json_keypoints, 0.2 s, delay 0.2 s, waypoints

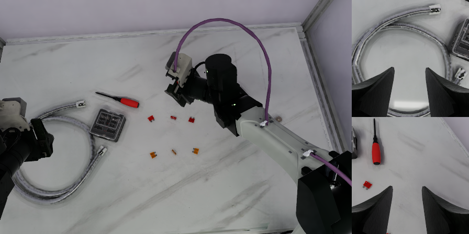R 475 -32 133, 54 76 -38, 84 -51 17, 46. L 344 328 129, 75 0 -66, 1 -100 1, 49. Camera 142 -10 763, 34 -4 -94, -8 -100 1
{"right": {"points": [410.9, -123.1, 177.8, 447.4, -15.4, 127.2, 503.2, -49.5, 138.2]}, "left": {"points": [254.4, 327.6, 208.3, 344.5, 293.3, 129.1, 344.1, 362.1, 128.7]}}

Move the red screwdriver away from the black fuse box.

{"right": {"points": [424.0, -61.3, 170.7, 451.8, 43.3, 109.4, 508.8, 11.5, 116.0]}, "left": {"points": [254.2, 327.4, 207.7, 343.9, 292.7, 128.0, 344.0, 362.4, 128.2]}}
